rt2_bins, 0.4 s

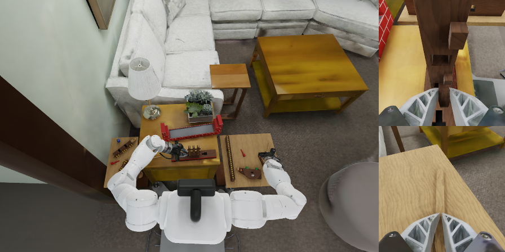R 447 -554 10, 66 -27 -70, -37 -93 0, 11. L 426 43 78, 5 -71 -71, -100 -8 1, 13. Camera -98 8 1389, 50 1 -87, 0 -100 -1

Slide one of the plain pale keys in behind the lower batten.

0 128 128 131 128 128 129 255 128 128 128 128 128 128 255
